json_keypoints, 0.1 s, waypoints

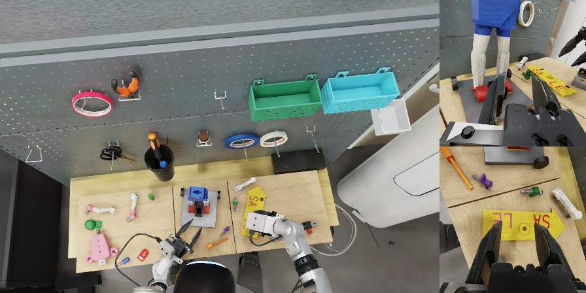R 260 -118 128, 27 56 -79, 96 -18 20, 40. L 225 73 126, 83 -54 9, -55 -84 -1, 34. Camera 75 -10 1257, 36 2 -93, 8 -100 1
{"right": {"points": [227.8, -184.5, 222.9, 230.7, -112.3, 122.4, 288.8, -123.1, 134.5]}, "left": {"points": [124.5, 138.0, 114.4, 209.8, 50.0, 125.4, 239.3, 95.4, 126.0]}}

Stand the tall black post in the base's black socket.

{"right": {"points": [235.4, -210.1, 220.4, 227.4, -158.1, 108.2, 287.9, -160.7, 119.7]}, "left": {"points": [124.7, 138.2, 114.0, 209.7, 49.7, 125.5, 239.9, 96.3, 126.1]}}
